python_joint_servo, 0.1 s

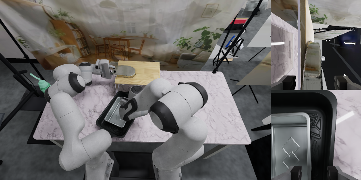R joints 20 4 16 -157 15 164 90, 332 19 121, 1 11 -99, -39 -92 -11, 36. L joints 35 56 -27 -84 -60 90 88, 658 182 197, -3 -100 0, -1 0 100, 53. Camera -180 -26 1122, 57 2 -82, 4 -100 0
right.servo_j([0.351, 0.067, 0.286, -2.736, 0.259, 2.870, 1.574])
right.gripper.move(0.036)
left.servo_j([0.605, 0.970, -0.463, -1.469, -1.048, 1.578, 1.537])
left.gripper.move(0.053)

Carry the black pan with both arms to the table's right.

right.servo_j([0.209, 0.114, 0.275, -2.670, 0.558, 2.775, 1.167])
left.servo_j([0.614, 0.984, -0.446, -1.441, -1.039, 1.547, 1.525])
left.gripper.move(0.054)
